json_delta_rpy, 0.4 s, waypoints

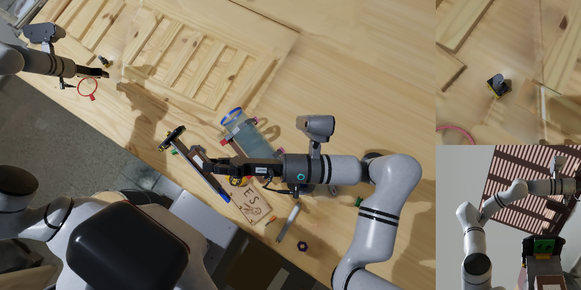R 239 -21 323, -50 87 -2, 33 16 -93, 30. L 301 518 98, 35 11 -93, 49 -87 8, 29. Camera 228 -95 763, 11 19 -97, 54 -84 -10

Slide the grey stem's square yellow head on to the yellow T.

{"right": {"grip": 0.00}, "left": {"position": {"x": 14.5, "y": 52.8, "z": -35.7}, "rotation": {"roll": 8.3, "pitch": -5.8, "yaw": 7.5}, "grip": 0.44}}
